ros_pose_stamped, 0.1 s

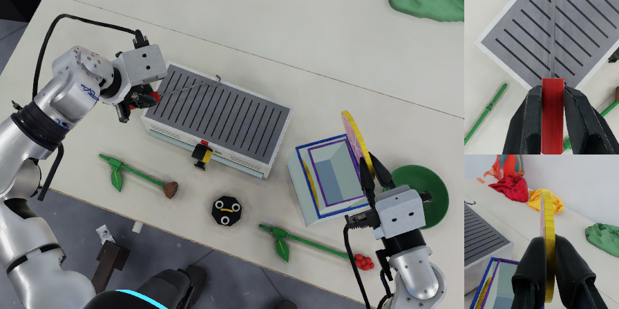R 352 -131 240, 73 68 -11, 68 -69 24, 6. L 335 222 137, 32 -33 -89, -71 -70 1, 17. Camera 135 -28 827, 24 11 -96, 44 -90 0
right_pose: {position: {x: 0.3522, y: -0.1305, z: 0.2404}, orientation: {x: -0.653, y: -0.355, z: -0.647, w: 0.168}}
right_gripper: {position: 0.0063}
left_pose: {position: {x: 0.3353, y: 0.2225, z: 0.1368}, orientation: {x: 0.896, y: -0.375, z: 0.218, w: 0.094}}
left_gripper: {position: 0.0168}

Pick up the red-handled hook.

right_pose: {position: {x: 0.3554, y: -0.1462, z: 0.2422}, orientation: {x: -0.686, y: -0.316, z: -0.627, w: 0.194}}
right_gripper: {position: 0.0002}
left_pose: {position: {x: 0.3353, y: 0.2224, z: 0.1367}, orientation: {x: 0.896, y: -0.375, z: 0.217, w: 0.094}}
left_gripper: {position: 0.0085}
